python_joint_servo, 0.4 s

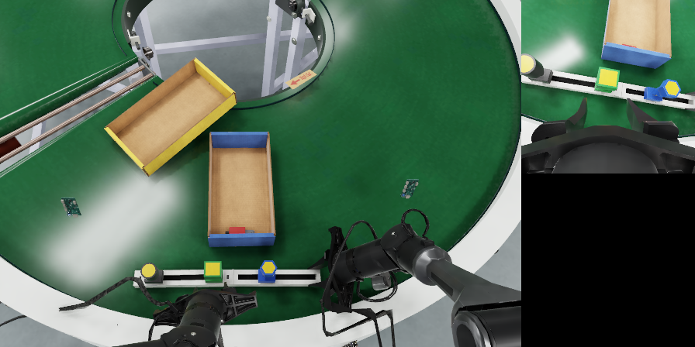R joints 3 93 -34 52 46 55, 217 -158 18, 1 55 -84, 100 -1 0, 30. L joints -80 85 -52 39 57 71, 169 43 109, 56 -6 -83, 13 -98 16, 46. Camera -2 2 850, 48 -6 -88, -2 -100 5
right.servo_j([0.061, 1.624, -0.585, 0.910, 0.794, 0.951])
right.gripper.move(0.030)
left.servo_j([-1.393, 1.483, -0.900, 0.677, 0.990, 1.231])
left.gripper.move(0.046)

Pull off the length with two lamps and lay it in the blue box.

right.gripper.move(0.000)
left.servo_j([-1.448, 1.565, -0.852, 0.809, 0.997, 1.230])
